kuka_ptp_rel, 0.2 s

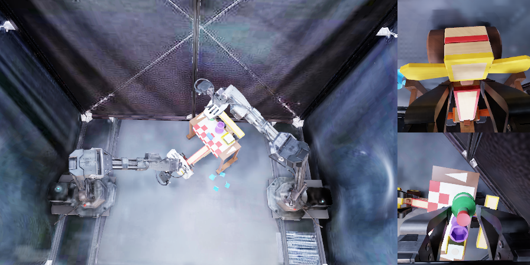R joints -41 21 -38 0 92 2, 322 -85 275, 16 18 -97, 75 -67 0, 35. L joints 14 14 22 27 29 132, 157 18 59, 32 -38 -87, 77 64 0, 31. Camera -228 6 1245, 42 -3 -91, 1 -100 3

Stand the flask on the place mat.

R: PTP_REL {A1 0.00, A2 -1.02, A3 5.54, A4 -0.01, A5 -4.38, A6 0.00}
R: GRIP(22.0)
L: GRIP(18.0)
